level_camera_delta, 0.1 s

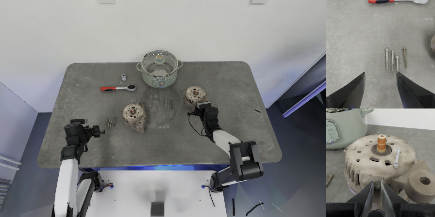R 214 858 532, -17 39 91, 98 2 18, 8. L -349 822 367, -4 68 74, 100 0 5, 39. Camera 979, 1 86 50, 100 -1 0

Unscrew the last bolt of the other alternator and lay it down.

R500500499500481499492 L500500500500500500501
